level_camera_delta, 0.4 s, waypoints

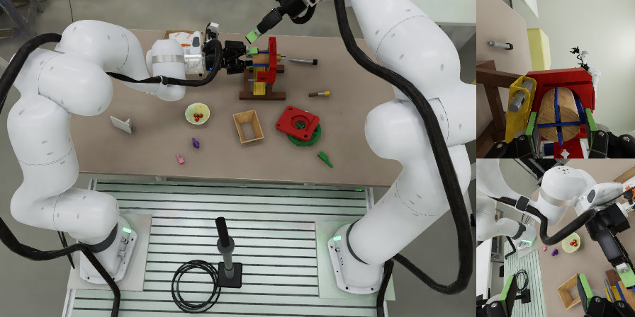R 45 766 680, -74 58 -34, 18 65 74, 76. L 66 934 747, 100 -3 4, -3 -100 2, 60. Camera 1076, 1 92 38, 100 -1 0

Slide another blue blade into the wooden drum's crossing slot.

R492512501498509493501 L502499500500500500515
